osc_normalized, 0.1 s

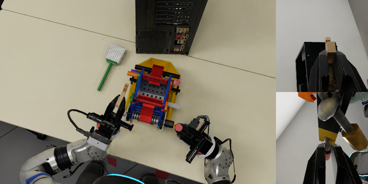R 252 -82 236, 12 79 60, -91 33 -26, 7. L 264 73 286, 64 -19 75, -12 -98 -14, 9. Camera 81 -28 942, 31 10 -95, 30 -96 0

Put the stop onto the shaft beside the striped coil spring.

[0.000, 0.000, 0.000, 0.000, 0.000, 0.000, 1.00, -0.024, -0.054, -0.001, 0.090, -0.070, -0.019, 1.00]
